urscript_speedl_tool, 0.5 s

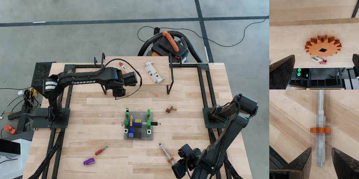R 208 974 41, -44 90 4, 79 37 49, 26. L -99 845 476, 3 80 60, -100 1 4, 79. Camera 1042, -2 90 43, 100 2 0

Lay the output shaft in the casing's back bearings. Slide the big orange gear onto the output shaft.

speedl(in_tool([0.000, 0.000, -0.001, 0.00, 0.00, 0.00]), a=5) # right
rq_move(169) # right
speedl(in_tool([-0.016, 0.001, 0.006, -0.11, 0.03, -0.10]), a=5) # left
rq_move(0) # left
